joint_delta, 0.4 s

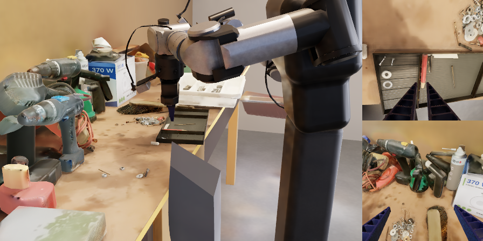R joints 5 -38 -29 -136 -60 56 -95, 438 -317 229, 92 26 -28, 28 -96 1, 103. L joints -82 24 -60 -78 78 82 19, 380 -83 64, 3 -25 -97, 2 -97 25, 18. Camera 289 1148 459, 5 -95 -31, -100 -5 0

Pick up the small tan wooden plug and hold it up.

L483522489548518542606501
